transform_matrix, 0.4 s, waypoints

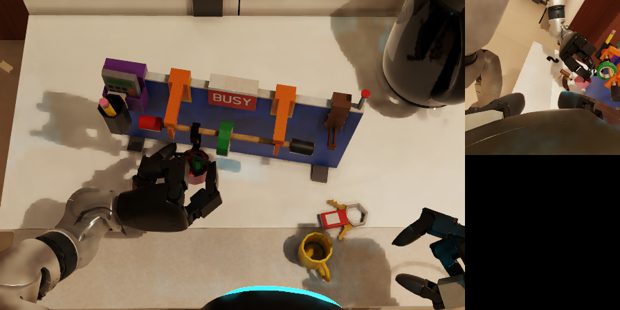R 201 -169 188, -7 94 -32, 88 21 43, 34, tips -30 63 127, -28 105 123, -56 44 54. L 329 98 122, 94 -31 -14, -32 -95 -1, 51, tips 8 55 132, 6 115 136, 43 41 59. Camera 16 30 871, 40 2 -92, 10 -100 2
right matrix: -0.479 0.875 -0.067 0.201 0.255 0.211 0.943 -0.169 0.840 0.435 -0.325 0.188; gripper: 0.034; thumb: -0.030 0.063 0.127; index: -0.028 0.105 0.123; middle: -0.056 0.044 0.054
left matrix: 0.128 -0.317 0.940 0.329 -0.054 -0.948 -0.313 0.098 0.990 -0.011 -0.138 0.122; gripper: 0.051; thumb: 0.008 0.055 0.132; index: 0.006 0.115 0.136; middle: 0.043 0.041 0.059

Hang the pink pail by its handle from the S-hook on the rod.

right matrix: -0.479 0.875 -0.067 0.201 0.255 0.212 0.944 -0.169 0.840 0.435 -0.325 0.189; gripper: 0.031; thumb: -0.030 0.062 0.127
left matrix: 0.222 -0.416 0.882 0.323 -0.090 -0.909 -0.406 0.099 0.971 0.011 -0.239 0.119; gripper: 0.042; thumb: 0.008 0.055 0.133
